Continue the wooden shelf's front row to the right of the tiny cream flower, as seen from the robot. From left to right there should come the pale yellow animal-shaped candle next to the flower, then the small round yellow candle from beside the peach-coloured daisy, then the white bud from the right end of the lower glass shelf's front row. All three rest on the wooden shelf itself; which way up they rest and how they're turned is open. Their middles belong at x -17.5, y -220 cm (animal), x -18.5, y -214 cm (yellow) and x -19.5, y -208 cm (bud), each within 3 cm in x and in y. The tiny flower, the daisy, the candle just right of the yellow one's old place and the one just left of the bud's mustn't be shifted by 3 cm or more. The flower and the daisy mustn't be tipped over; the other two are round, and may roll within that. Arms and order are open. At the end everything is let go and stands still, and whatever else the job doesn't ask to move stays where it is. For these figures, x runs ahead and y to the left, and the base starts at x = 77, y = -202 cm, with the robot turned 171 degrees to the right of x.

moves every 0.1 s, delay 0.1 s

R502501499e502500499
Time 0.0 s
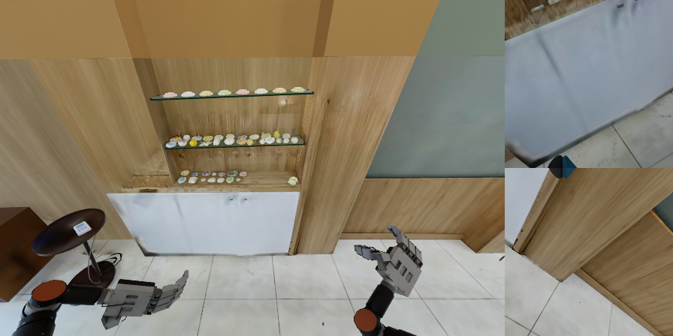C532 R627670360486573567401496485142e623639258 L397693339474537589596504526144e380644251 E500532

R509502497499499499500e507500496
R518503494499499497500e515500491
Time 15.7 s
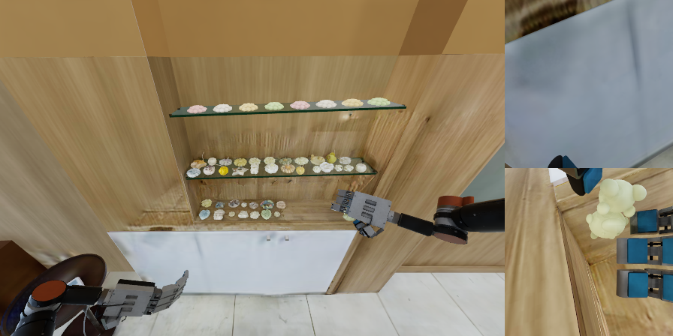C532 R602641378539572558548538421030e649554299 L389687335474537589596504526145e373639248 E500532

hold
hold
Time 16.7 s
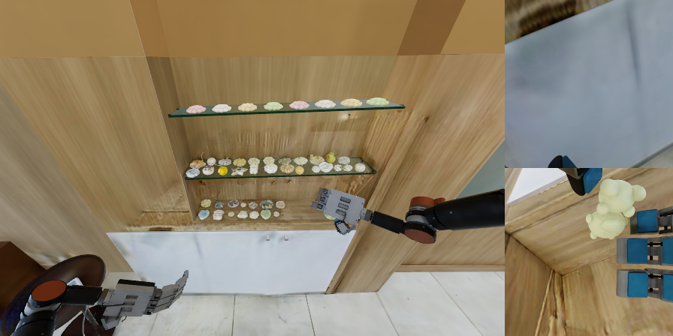C532 R580640381545572552543534416030e640554305 L389687335474537589596504526145e373639248 E500532

R439501502497504499500
R440500501497504499500
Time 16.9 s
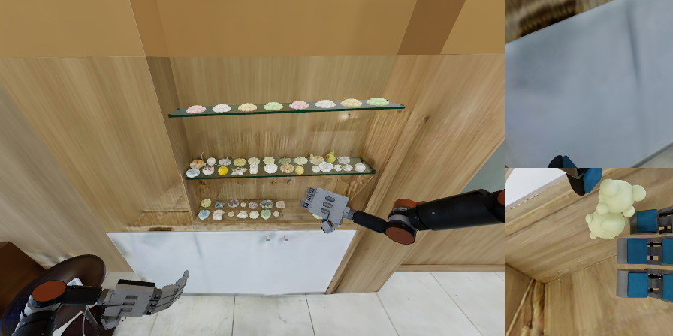C532 R567641382548572550540532414030e633556308 L389687335474537589596504526145e373639248 E500532

R441501501497504500500
R450502501497503500500
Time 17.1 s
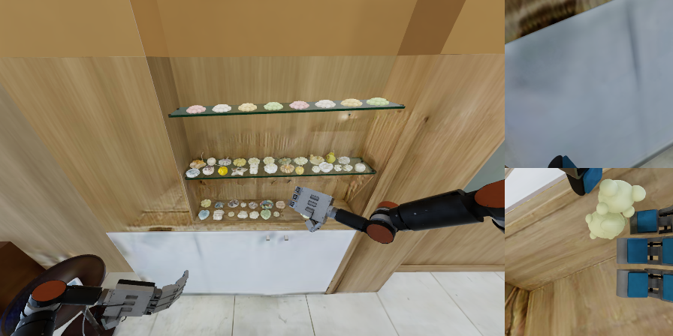C532 R554641383550573546537530412030e625558310 L389687335474537589596504526145e373639248 E500532

R462502500498502500500
R476504501
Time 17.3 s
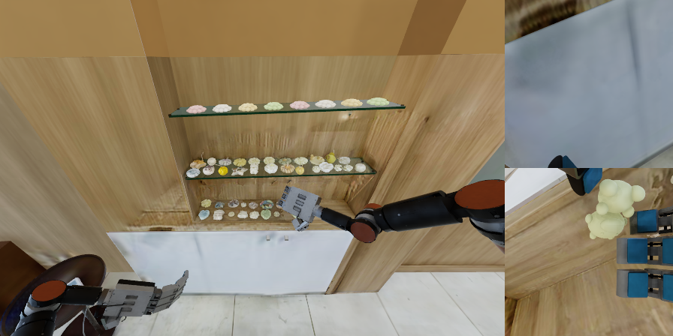C532 R545641383551574544535528411030e617560311 L389687335474537589596504526145e373639248 E500532

R486506501
R492507502
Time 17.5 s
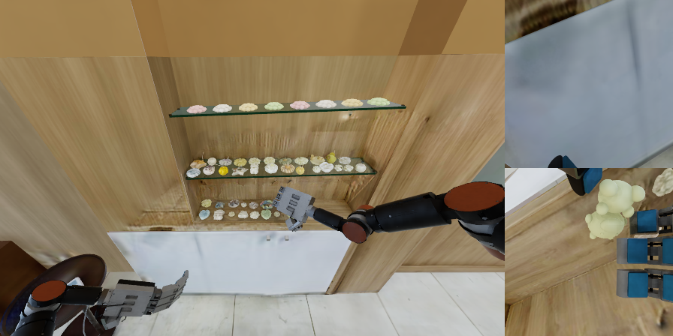C532 R540642384551574543534528410030e614562312 L389687335474537589596504526145e373639248 E500532

R493508502
R496505501
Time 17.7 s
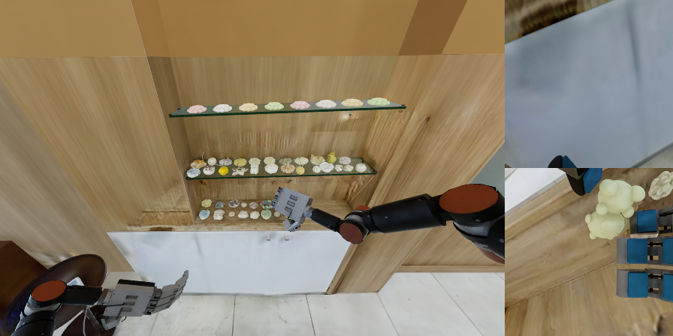C532 R539644384551574543534528410030e612563312 L389687335474537589596504526145e373639248 E500532

hold
hold
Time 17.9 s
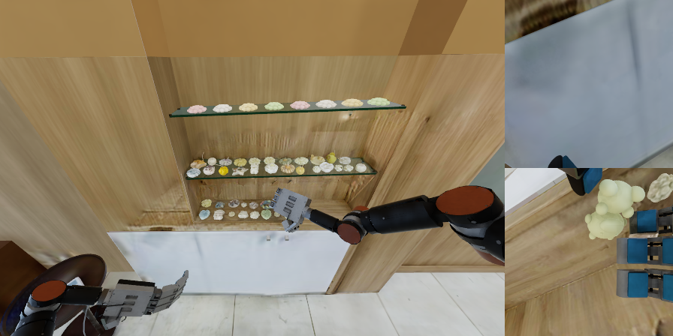C532 R538645384551574543535528410030e611564312 L389687335474537589596504526145e373639248 E500532

hold
R500500500500500499539
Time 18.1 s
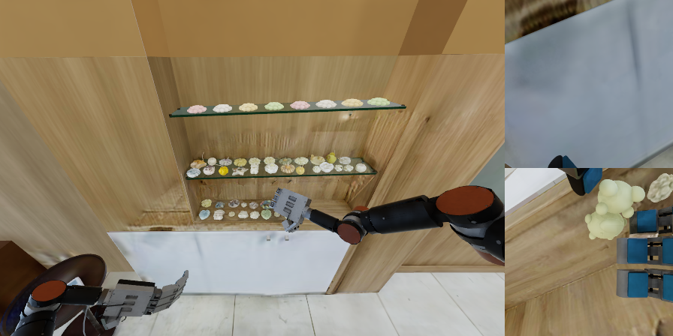C532 R538645384551574543535528410030e611564312 L389687335474537589596504526145e373639248 E500532

R500500500500500499539
R499499500500500500514
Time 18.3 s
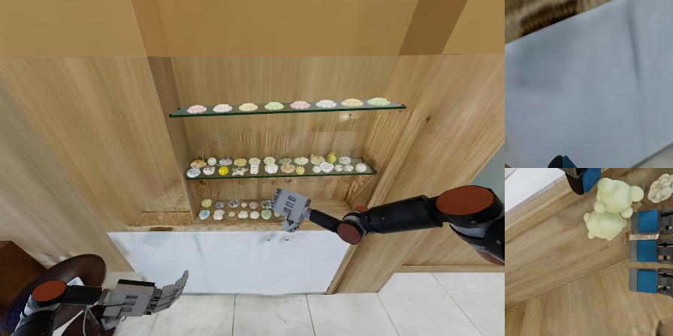C532 R538645384552574543535528410054e611564312 L389687335474537589596504526145e373639248 E500532

hold
hold
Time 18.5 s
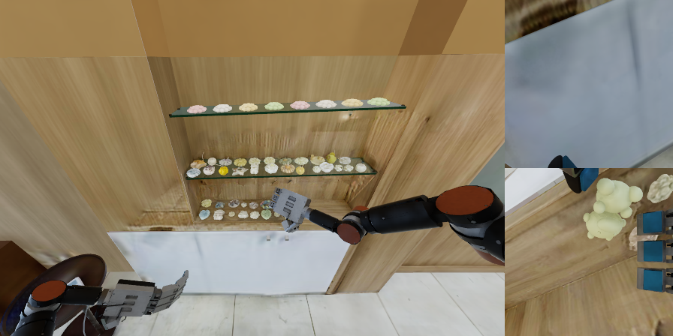C532 R538645384552574543535528410061e611564312 L389687335474537589596504526145e373639248 E500532

hold
R500493495
R500486491
R502482487500500500476
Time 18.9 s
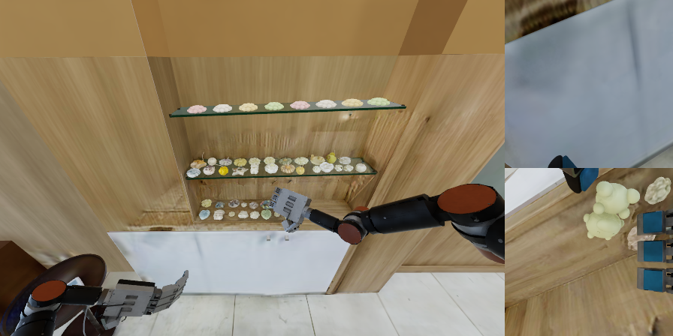C532 R538642383552574543535528410062e612562312 L389687335474537589596504526145e373639248 E500532

R504480485501500500476
R514475479
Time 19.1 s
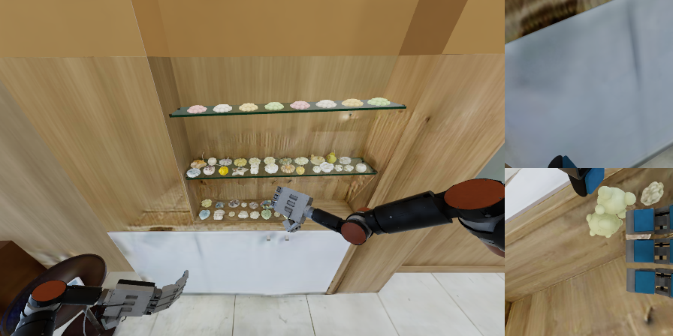C532 R538638380552574544535528411037e614558312 L389687335474537589596504526145e373639248 E500532

R523472472501499500500
R530467467502499501500
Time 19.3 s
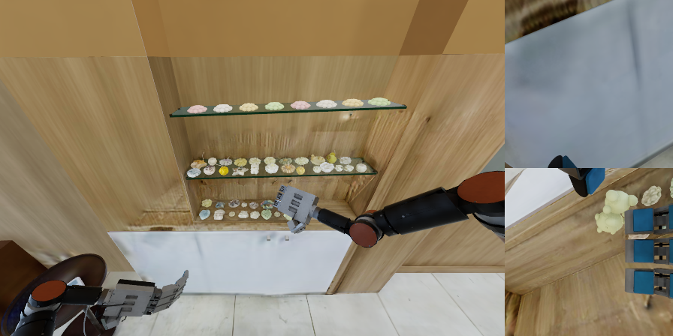C532 R542633374552573544535529411037e618553311 L389687335474537589596504526145e373639248 E500532

R533465465502499501500
R537463470502499500500
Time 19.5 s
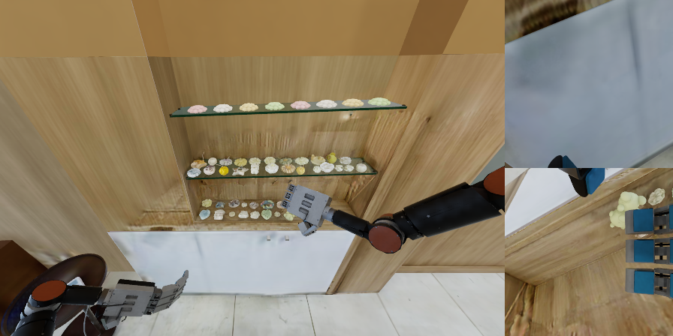C532 R548625366551573546536531412038e626546308 L389687335474537589596504526145e373639248 E500532

R539462476503500500500
R543461490504500500500
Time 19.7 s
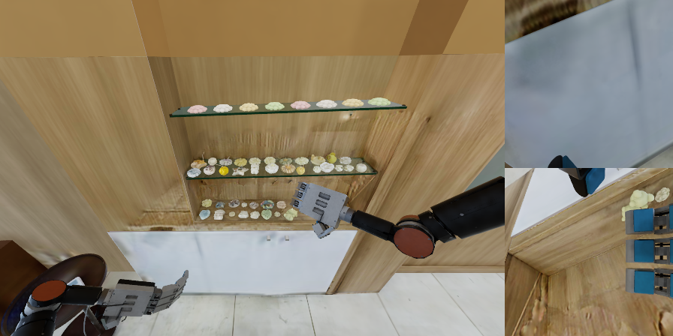C532 R556617360550572548537532413038e634538303 L389687335474537589596504526145e373639248 E500532

R547459499504499500500
R549457504504499500500e541466456
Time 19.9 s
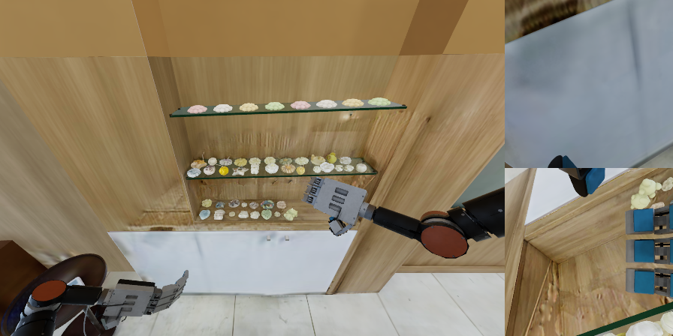C532 R565609358550571550538535414038e643532296 L389687335474537589596504526145e373639248 E500532

R548458504504500500500e537470453
R546459507504500499500
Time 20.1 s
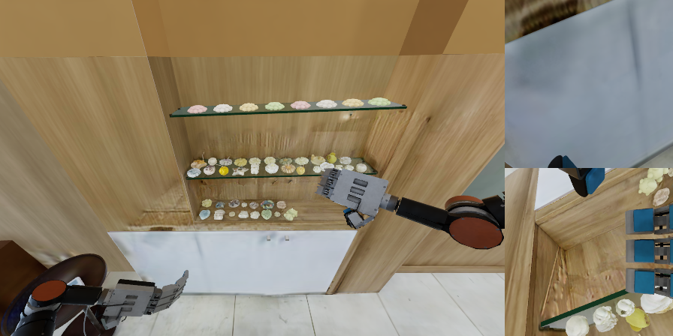C532 R575600358549570552538536415038e652525287 L389687335474537589596504526145e373639248 E500532

R544460510503499500500
R535467522502500499500
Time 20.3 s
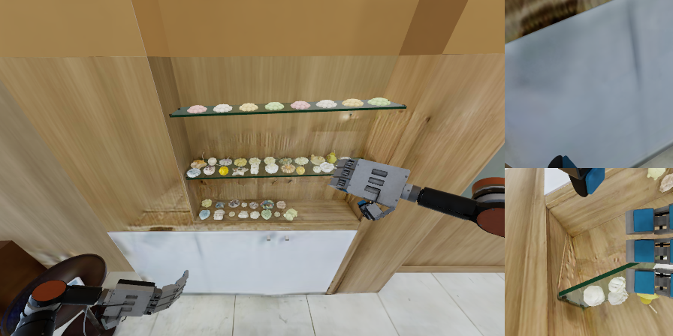C532 R585592359548569554539538416038e659521277 L389687335474537589596504526145e373639248 E500532

R526474531500500497500
R520477535498499497500e481479501
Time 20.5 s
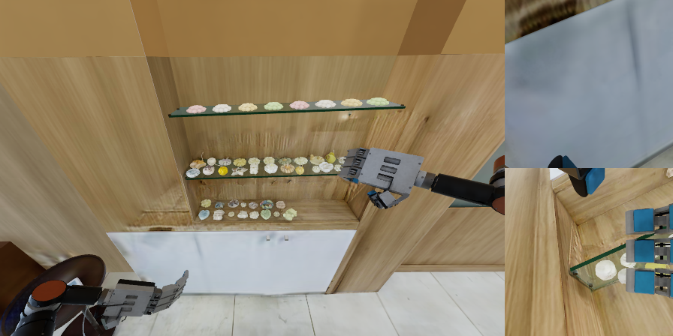C532 R592586364549569553540537416039e660518272 L390687335475537589597504526145e373639248 E500532

R518478538498500497500
R512484528499500497500
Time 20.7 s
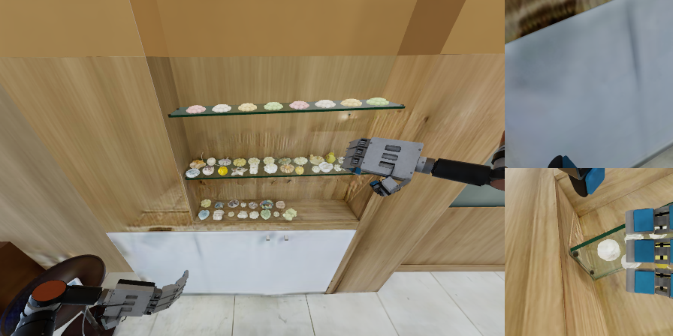C532 R596581372549570552540534415039e656514273 L389687335474537589596504526145e373639248 E500532

R508489519500499497500
R504494510
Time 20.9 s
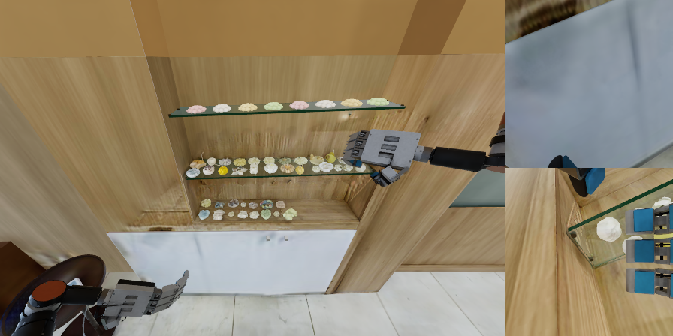C532 R599578377551569551541533415039e652511274 L389687335474537589596504526145e373639248 E500532

R501498503
hold
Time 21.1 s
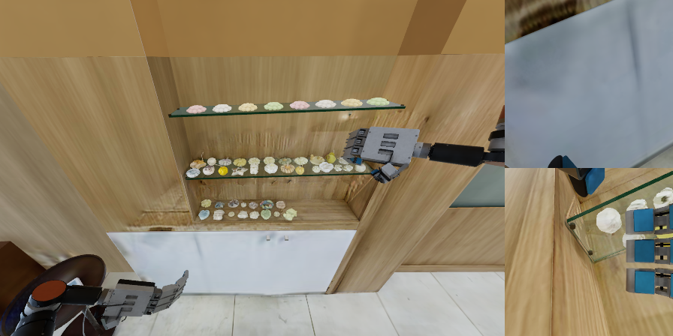C532 R599577378551569552542532415039e651510275 L389687335474537589596504526145e373639248 E500532

hold
R500502506499501500500
R500503512498501499500
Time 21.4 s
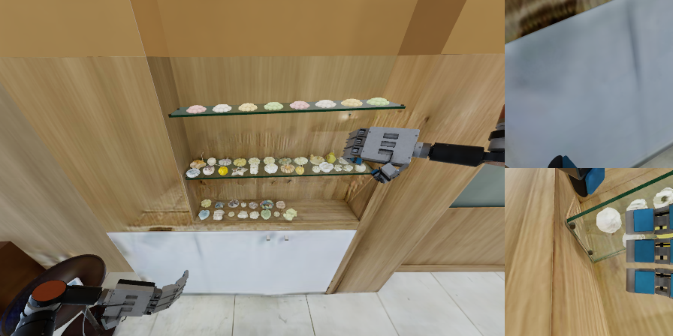C532 R599578379551569551542532415039e650510276 L389687335474537589596504526145e373639248 E500532

R499506518496500497500
R499508524495500497500
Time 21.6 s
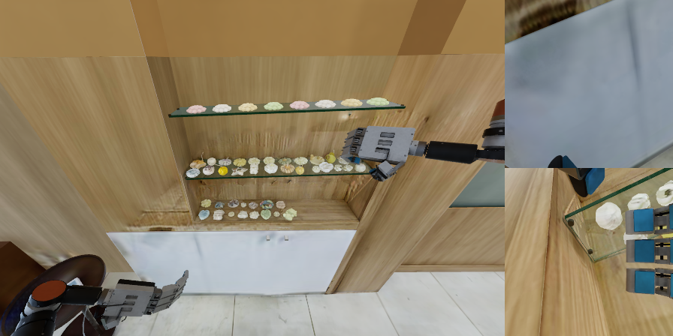C532 R600579382552570549541529414039e647510278 L389687335474537589596504526145e373639248 E500532

R500508518496500497500
R502508510498500497500
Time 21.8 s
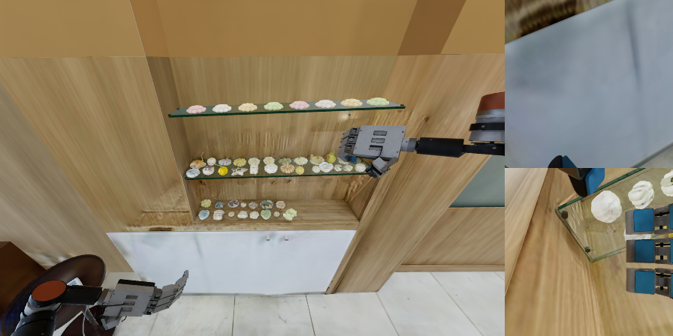C532 R599580387554571546542525413039e642510283 L389687335474537589596504526145e373639248 E500532

R503508506498500498500
R503509504
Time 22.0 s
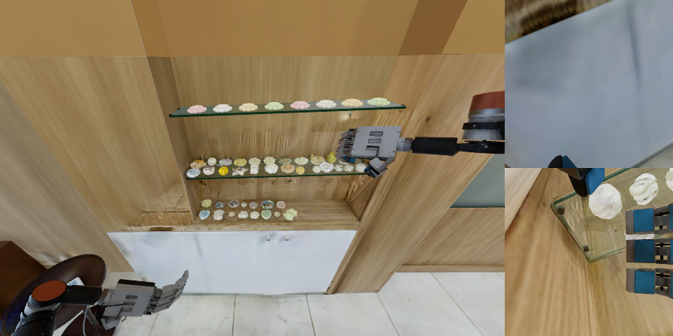C532 R600582389555570545542523412039e640511285 L389687335474537589596504526145e373639248 E500532

R501505503
hold
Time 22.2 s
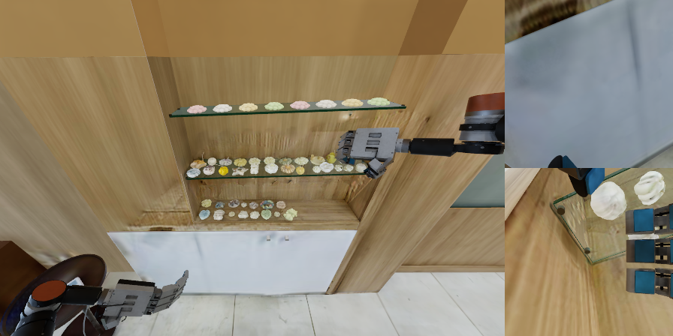C532 R601584389555570545542522412039e639512286 L389687335474537589596504526145e373639248 E500532

hold
hold
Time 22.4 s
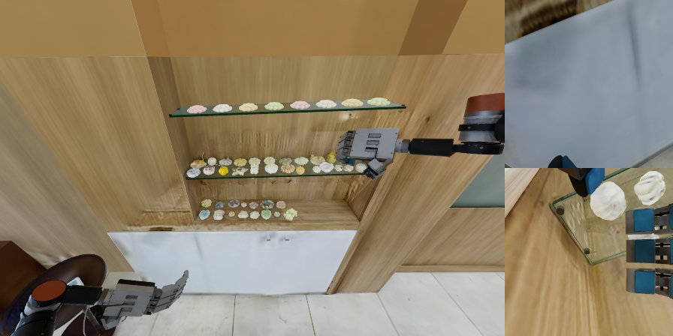C532 R601584389555570545542522412039e639512286 L389687335474537589596504526145e373639248 E500532

hold
R500500500499501500476
R500500500499501500476
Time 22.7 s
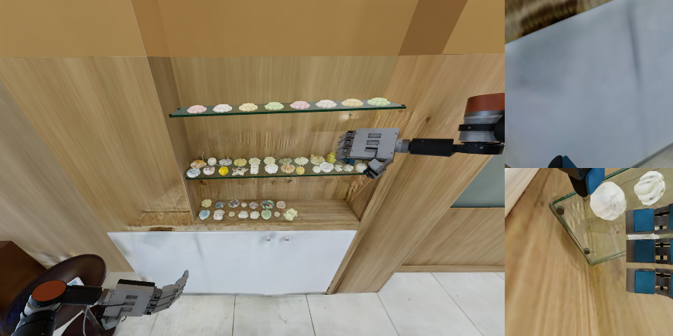C532 R601584389555571544542522412027e639512286 L389687335474537589596504526145e373639248 E500532

hold
hold
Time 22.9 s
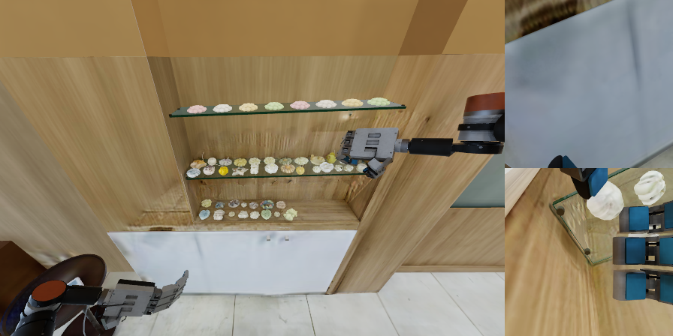C532 R600584390556571544542522412017e639512286 L389687335474537589596504526145e373639248 E500532

hold
hold
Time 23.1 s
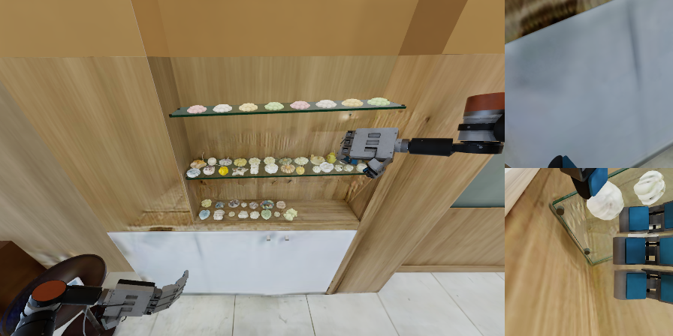C532 R600584390556571544542522412017e639512286 L389687335474537589596504526145e373639248 E500532

hold
hold
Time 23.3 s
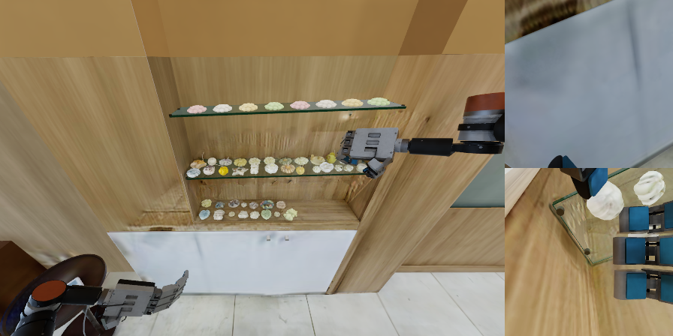C532 R600584389556571544542521412017e639512286 L389687335474537589596504526145e373639248 E500532

R500494495
R500488490
R501486489
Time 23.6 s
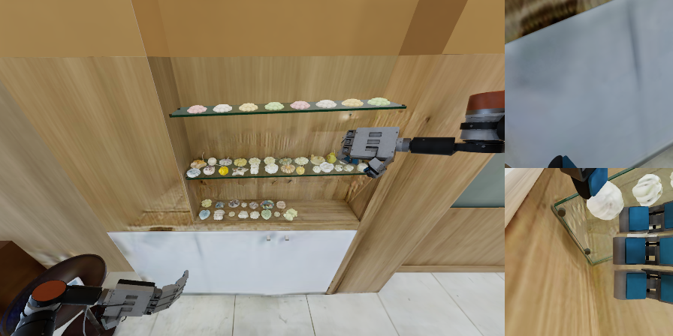C532 R600582388556571543542521412017e639510284 L389687335474537589596504526145e373639248 E500532

R501486489
R500491494
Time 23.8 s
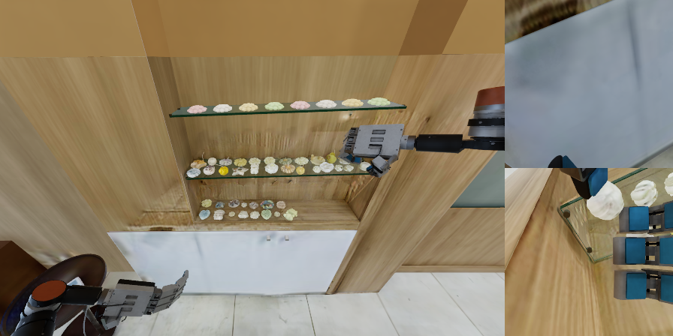C532 R600579385556571543542521412017e639508282 L389687335474537589596504526145e373639248 E500532

R500497499
hold
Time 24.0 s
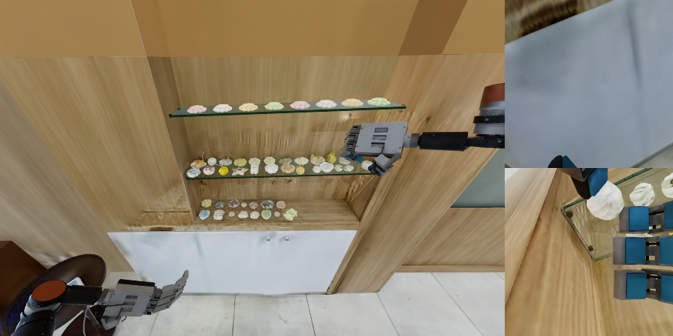C532 R600578385556571543542521412017e639507280 L389687335474537589596504526145e373639248 E500532

hold
R499502492
R497504485
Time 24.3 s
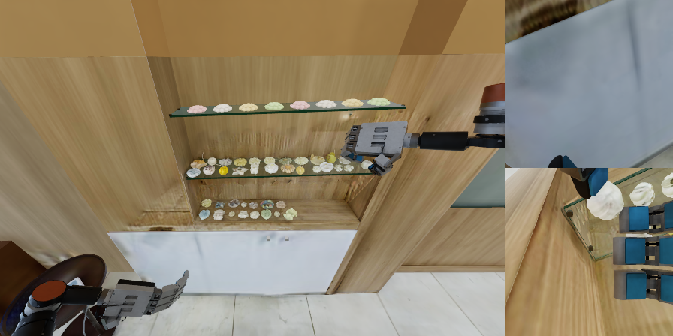C532 R600578384556571544542521412017e640507280 L389687335474537589596504526145e373639248 E500532

R495505471499501500500
R493507459499502500500
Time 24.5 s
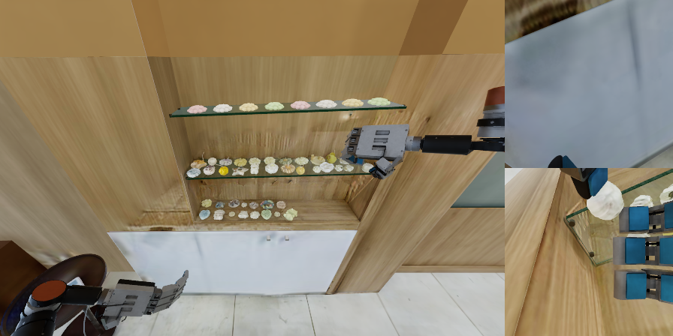C532 R599579379556571543542521412017e642506277 L389687335474537589596504526145e373639248 E500532

R490511454499502500500
R488516452498503500500
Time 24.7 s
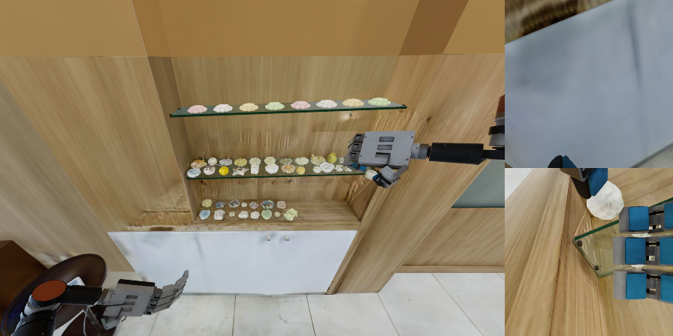C532 R598581370557570542540520411017e647505272 L389687335474537589596504526145e373639248 E500532

R484530468497504500500
R481543485496504500500
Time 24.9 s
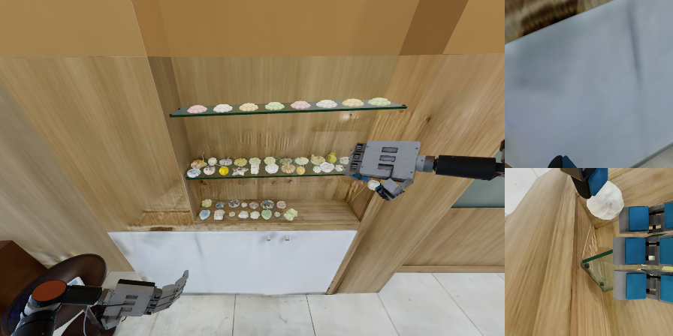C532 R595585361559570540538520410017e652508269 L390687336475537589597504526145e373639248 E500532

R479555490495505501500
R478560494495506500500
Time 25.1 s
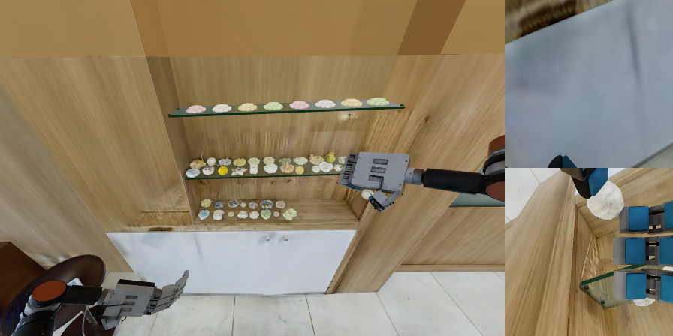C532 R590594359560570538536518408017e653513275 L389687335474537589596504526145e373639248 E500532

R479559495495505498500
R478556495496504499500
